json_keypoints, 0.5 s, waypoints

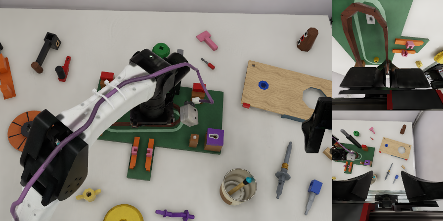R 239 -307 306, 83 0 -56, 0 -100 0, 91. L 345 59 65, 0 2 -100, -100 0 0, 6. Camera -12 22 863, 44 -4 -90, -1 -100 4
{"right": {"points": [139.3, -307.3, 373.3, 238.3, -251.3, 305.9, 238.7, -362.3, 305.6]}, "left": {"points": [345.6, 56.3, 185.4, 332.3, 58.7, 65.5, 357.9, 58.8, 65.4]}}

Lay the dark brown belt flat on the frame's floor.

{"right": {"points": [139.2, -307.2, 373.3, 238.1, -251.3, 305.8, 238.4, -362.3, 305.4]}, "left": {"points": [348.8, 51.4, 178.7, 339.9, 52.8, 58.7, 359.9, 53.3, 58.9]}}
